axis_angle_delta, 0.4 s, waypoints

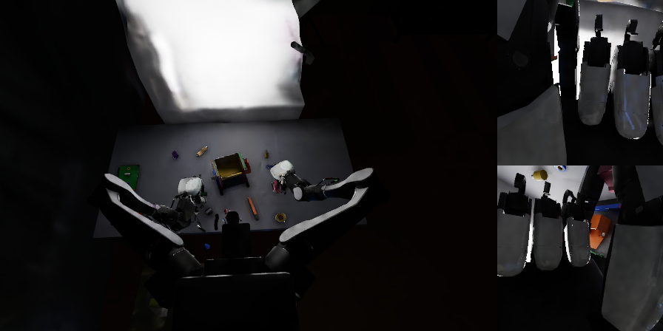R 352 -209 55, -12 38 -92, -96 -28 1, 16, tips 40 94 69, 41 52 75, 24 76 9, 40 74 -4, 55 73 -17. L 324 140 37, 16 -69 -71, 99 11 12, 15, tips 33 -91 71, 32 -49 73, 19 -71 12, 33 -72 -1, 47 -71 -13. Camera -169 -33 1194, 48 -3 -88, -4 -100 1

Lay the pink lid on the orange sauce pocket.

right position: 0.0 0.0 0.0; gripper: 0.0; thumb: 0.0 0.0 0.0; middle: 0.0 0.0 0.0
left position: 1.0 1.0 -0.6; rotation: -0.46 0.55 0.70 10.2; gripper: 0.0; thumb: 0.0 0.0 0.0; index: 0.0 0.0 0.0
